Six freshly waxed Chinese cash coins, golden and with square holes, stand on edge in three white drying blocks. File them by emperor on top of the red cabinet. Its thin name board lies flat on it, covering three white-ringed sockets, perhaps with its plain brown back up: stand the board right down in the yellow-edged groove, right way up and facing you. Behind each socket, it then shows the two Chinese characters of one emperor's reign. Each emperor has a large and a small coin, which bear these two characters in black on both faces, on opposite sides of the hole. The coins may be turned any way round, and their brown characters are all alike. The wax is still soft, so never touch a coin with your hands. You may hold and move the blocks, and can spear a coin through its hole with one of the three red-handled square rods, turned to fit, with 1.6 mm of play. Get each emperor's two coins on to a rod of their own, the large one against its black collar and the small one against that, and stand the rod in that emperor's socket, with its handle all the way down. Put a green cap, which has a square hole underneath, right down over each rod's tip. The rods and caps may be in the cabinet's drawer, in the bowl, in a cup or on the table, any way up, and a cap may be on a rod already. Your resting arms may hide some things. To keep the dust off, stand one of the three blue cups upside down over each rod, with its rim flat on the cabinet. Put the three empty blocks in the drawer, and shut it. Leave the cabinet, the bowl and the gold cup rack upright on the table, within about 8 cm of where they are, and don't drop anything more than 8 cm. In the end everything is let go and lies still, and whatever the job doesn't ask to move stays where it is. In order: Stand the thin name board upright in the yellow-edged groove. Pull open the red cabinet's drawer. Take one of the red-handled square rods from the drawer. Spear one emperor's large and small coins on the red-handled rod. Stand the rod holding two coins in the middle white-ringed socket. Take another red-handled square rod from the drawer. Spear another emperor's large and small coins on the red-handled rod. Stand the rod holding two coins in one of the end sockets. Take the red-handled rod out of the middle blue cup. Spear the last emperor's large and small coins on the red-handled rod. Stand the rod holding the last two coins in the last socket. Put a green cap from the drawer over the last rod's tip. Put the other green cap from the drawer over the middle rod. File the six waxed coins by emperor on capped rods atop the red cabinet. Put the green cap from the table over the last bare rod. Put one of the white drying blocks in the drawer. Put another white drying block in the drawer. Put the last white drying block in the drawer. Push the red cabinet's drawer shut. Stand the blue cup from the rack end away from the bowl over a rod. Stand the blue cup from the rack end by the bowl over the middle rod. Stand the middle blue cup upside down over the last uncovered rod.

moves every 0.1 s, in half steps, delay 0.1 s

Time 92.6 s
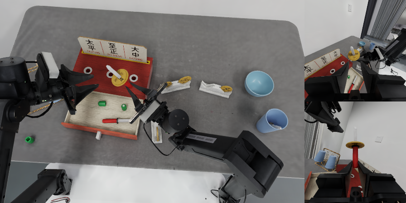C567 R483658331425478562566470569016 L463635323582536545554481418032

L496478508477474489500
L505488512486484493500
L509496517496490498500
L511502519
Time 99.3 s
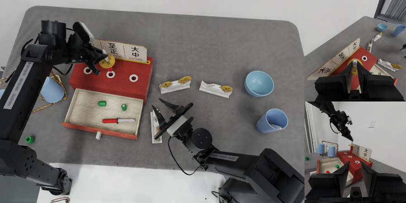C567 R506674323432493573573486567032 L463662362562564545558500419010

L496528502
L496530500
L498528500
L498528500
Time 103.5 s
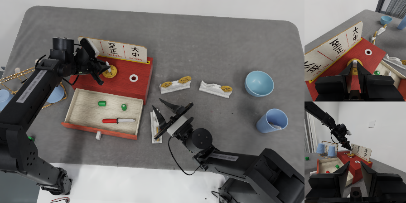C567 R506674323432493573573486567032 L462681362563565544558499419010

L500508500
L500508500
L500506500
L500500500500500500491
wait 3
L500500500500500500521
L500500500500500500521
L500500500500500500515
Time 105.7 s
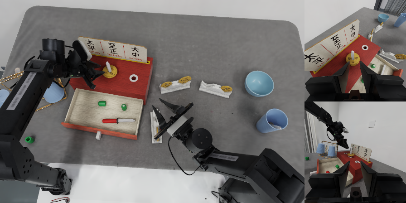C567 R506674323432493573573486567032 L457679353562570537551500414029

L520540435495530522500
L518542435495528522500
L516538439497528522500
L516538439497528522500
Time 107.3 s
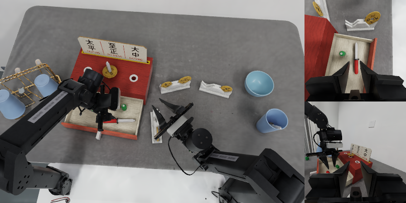C567 R506674323432493573573486567032 L468703320541591501503500400029

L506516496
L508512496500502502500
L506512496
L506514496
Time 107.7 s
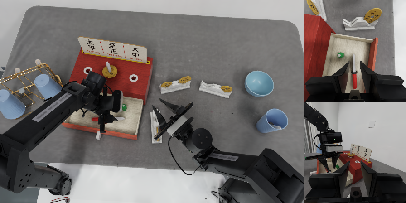C567 R506674323432493573573486567032 L470705320540592501501500400029

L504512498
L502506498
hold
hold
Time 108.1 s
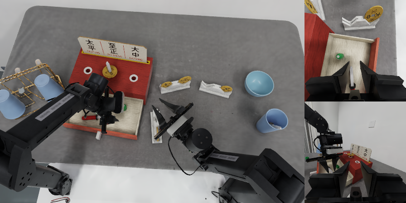C567 R506674323432493573573486567032 L470707320540592501501500400029

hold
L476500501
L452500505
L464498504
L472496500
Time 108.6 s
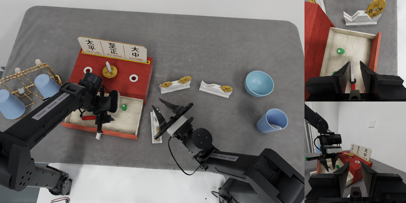C567 R506674323432493573573486567032 L464708321539592501503500400029

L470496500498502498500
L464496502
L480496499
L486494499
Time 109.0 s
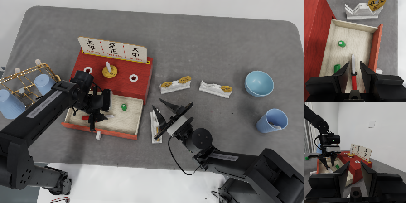C567 R506674323432493573573486567032 L458708322539592501504499400029

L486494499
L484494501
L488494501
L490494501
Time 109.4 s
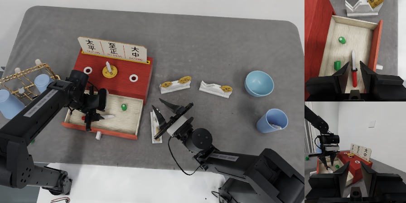C567 R506674323432493573573486567032 L455708322539592500504499400029

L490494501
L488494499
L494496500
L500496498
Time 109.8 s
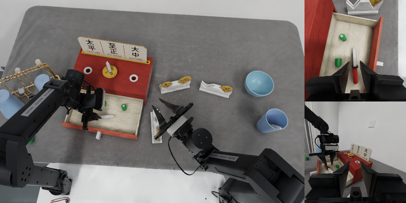C567 R506674323432493573573486567032 L453708323539592501503499400029

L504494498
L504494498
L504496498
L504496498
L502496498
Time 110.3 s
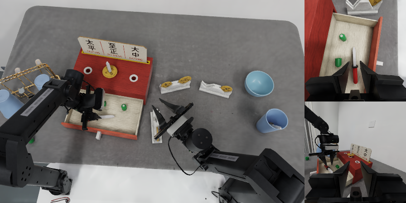C567 R506674323432493573573486567032 L453707322540592500503499400029

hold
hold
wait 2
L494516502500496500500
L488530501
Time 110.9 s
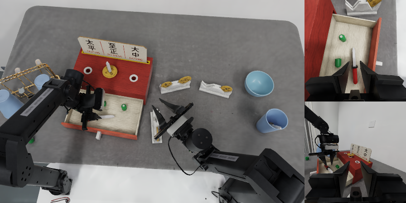C567 R506674323432493573573486567032 L453707322540592500503499400029

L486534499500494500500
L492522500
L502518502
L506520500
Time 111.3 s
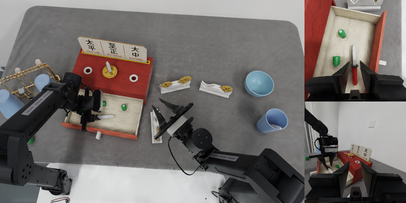C567 R506674323432493573573486567032 L451712323540592502505500400029

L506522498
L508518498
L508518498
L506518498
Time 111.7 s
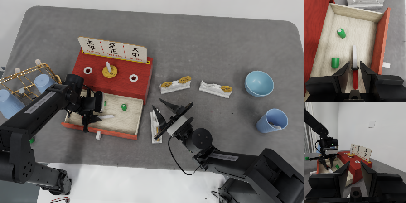C567 R506674323432493573573486567032 L452715323540591502505500400029

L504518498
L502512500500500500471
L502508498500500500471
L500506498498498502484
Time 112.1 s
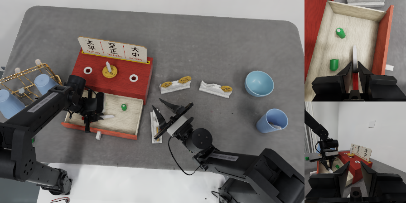C567 R506674323432493573573486567032 L453716323541591502505500400010

L500506498498498502491
L500506498498500502491
L500506496498500502491
L500506498
L500506498
L500506498
L500504498
L500504498
L500506498
L500506498
L500504498
R505498486494496508500 L500474498
R510496473487492515500 L500446498
R508496468485490515500 L500434498
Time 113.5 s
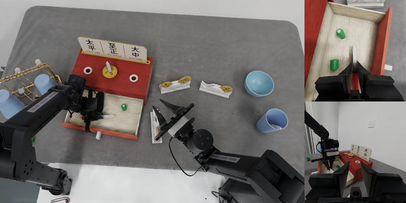C567 R508673320431492572572491569032 L453712323540592501505499400010

R508498464481488519500 L510436495499496490491
R511498457477486523500 L519436491495492482491
R511498453472484524500 L537438492494488470491
R511498453472484524500 L544446495494486462491
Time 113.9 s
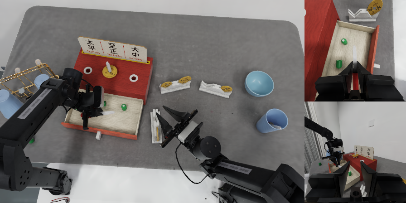C567 R510671313427490567567509574032 L457701322549587502508497400010

R511500453472484524500 L548450495495484458491
R511500453472486524500 L548450495495484458491
R504498462475486520500 L550448497495484456491
R500500474477488519500 L550448497495484456491
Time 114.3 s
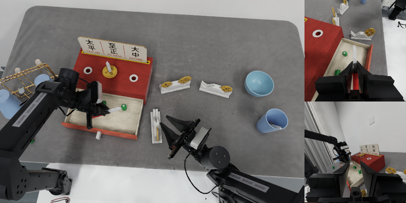C567 R513669304423487562556533576032 L467692321572570505518490402010

R478500499485492511500 L550448499495486456491
R461496520492496506500 L550446499495486456491
R473488518 L550446499495484456491
R492488507 L550442501497484456491
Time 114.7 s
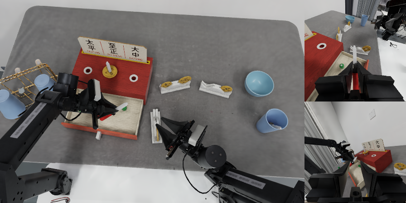C567 R508670305421489560552539576032 L476684320587549511523480405010

R500494502 L548440503497484456491
R500496500 L548440505497484456491
R500494500 L548438505497484456491
R500496500 L546436505497484456491
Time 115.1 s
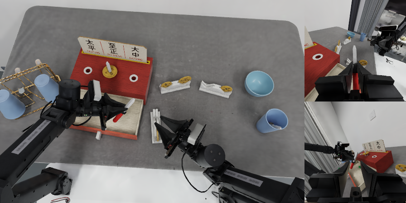C567 R508669305421488560552539576032 L484677319594528517525471408010

L544434507499482456491
L542434509499480456491
L525450510502486470491
L519454509502486472491
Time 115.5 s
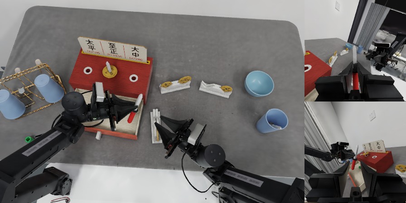C567 R508669305421488560552539576032 L492668318597506524524462410010

L522458507500486472491
L522458507500486472491
L511466509501488480491
L507472508501488482491
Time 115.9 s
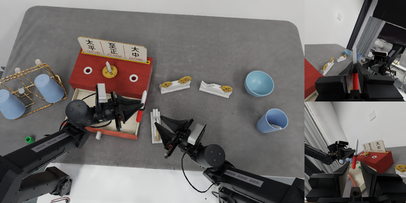C567 R508669305421488560552539576032 L496664318596494528523458412010

L508474506501490482491
L508474506501490484491
L506474506503490484491
L506476506501490486491
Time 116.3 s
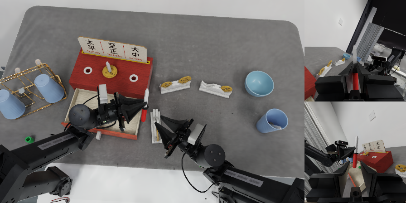C567 R508669305421488561552539576032 L499661318594487532523455414010

L506476506501490486491
L506476506501492486491
L502480506503492488491
L498482506502494492491
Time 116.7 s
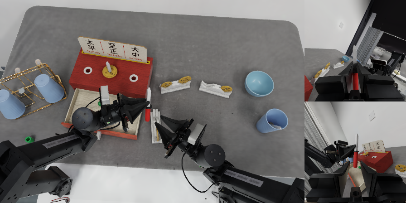C567 R508669305422488561553539576032 L501660318592482534522453415010

L496486508502494494491
L494488508502494496491
L494488506504496496491
L496488506504496496491
